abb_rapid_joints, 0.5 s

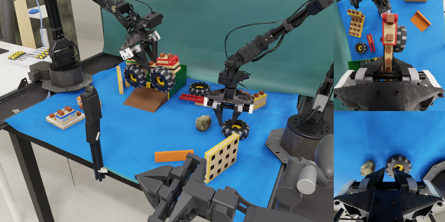R joints -1 -6 51 0 46 78, 6 -233 34, 0 0 -100, 17 -99 0, 24. L joints -3 -3 20 9 45 2, -4 42 185, 8 -49 -87, -98 13 -16, 31. Camera -777 -448 546, 75 42 -51, 49 -87 0
T_ROB_R: MoveAbsJ [-1.2,-5.8,50.6,0.4,45.6,78.4], vmax, fine, tool0;
T_ROB_R: g_MoveTo 24.5;
T_ROB_L: MoveAbsJ [-3.4,-2.8,19.7,8.7,44.6,1.7], vmax, fine, tool0;
T_ROB_L: g_MoveTo 31.1;

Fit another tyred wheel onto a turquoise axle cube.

T_ROB_R: g_MoveTo 0.0;
T_ROB_L: MoveAbsJ [-16.3,-0.8,24.3,51.1,42.8,5.1], vmax, fine, tool0;
T_ROB_L: g_MoveTo 0.0;
